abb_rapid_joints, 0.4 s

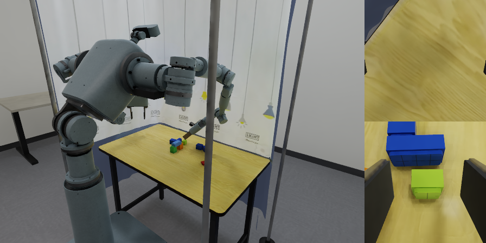R joints 34 102 -68 -42 -147 43 -120, 542 21 72, -13 70 -70, 98 19 1, 49. L joints -156 -98 93 -111 10 132 -42, 448 423 145, -1 1 -100, 68 -74 -1, 88. Camera -547 -847 686, 72 60 -34, 64 -77 0
T_ROB_R: MoveAbsJ [34.1,101.8,-68.3,-42.4,-146.9,42.8,-119.5], vmax, fine, tool0;
T_ROB_R: g_MoveTo 49.0;
T_ROB_L: MoveAbsJ [-156.1,-98.2,93.2,-110.8,9.8,131.5,-41.8], vmax, fine, tool0;
T_ROB_L: g_MoveTo 88.0;

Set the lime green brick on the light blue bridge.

T_ROB_R: MoveAbsJ [33.3,102.5,-69.5,-41.3,-146.0,42.9,-120.0], vmax, fine, tool0;
T_ROB_R: g_MoveTo 47.2;
T_ROB_L: MoveAbsJ [-156.1,-98.4,93.5,-110.7,9.9,131.5,-42.0], vmax, fine, tool0;
T_ROB_L: g_MoveTo 87.0;
